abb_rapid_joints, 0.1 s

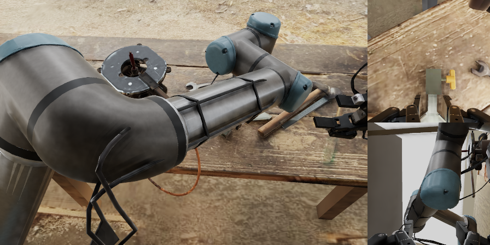R joints 56 -65 98 -13 -45 73, 429 -205 304, -15 96 24, 1 24 -97, 66. L joints 49 -46 71 -100 -93 -10, 586 -52 22, -23 14 -96, 52 85 0, 36. Camera 84 2 756, 55 10 -83, 12 -99 -5
T_ROB_R: MoveAbsJ [56.0,-64.9,97.7,-12.8,-44.8,72.7], vmax, fine, tool0;
T_ROB_R: g_MoveTo 66.1;
T_ROB_L: MoveAbsJ [48.7,-46.3,71.0,-99.5,-92.6,-9.6], vmax, fine, tool0;
T_ROB_L: g_MoveTo 35.7;

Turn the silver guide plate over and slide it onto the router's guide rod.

T_ROB_R: g_MoveTo 65.6;
T_ROB_L: MoveAbsJ [48.8,-46.1,71.1,-99.8,-92.6,-9.6], vmax, fine, tool0;
T_ROB_L: g_MoveTo 35.1;
